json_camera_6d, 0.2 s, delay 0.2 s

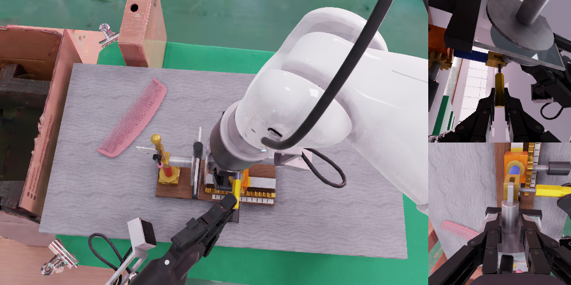R 3 32 714, -16 19 97, -9 97 -21, 20. L 28 100 706, 67 -74 3, -34 -35 -87, 12. Camera 990, 0 -34 -94
{"right": {"position": [0.003, 0.032, 0.714], "rotation": [0.983, 0.120, 0.139, -0.090, 0.974, -0.206], "gripper": 0.020}, "left": {"position": [0.028, 0.100, 0.706], "rotation": [-0.660, -0.572, 0.488, -0.343, -0.348, -0.872], "gripper": 0.012}}

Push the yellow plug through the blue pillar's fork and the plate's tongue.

{"right": {"position": [0.004, 0.033, 0.719], "rotation": [0.983, 0.120, 0.140, -0.089, 0.975, -0.206], "gripper": 0.000}, "left": {"position": [0.028, 0.100, 0.706], "rotation": [-0.661, -0.571, 0.487, -0.343, -0.348, -0.873], "gripper": 0.000}}
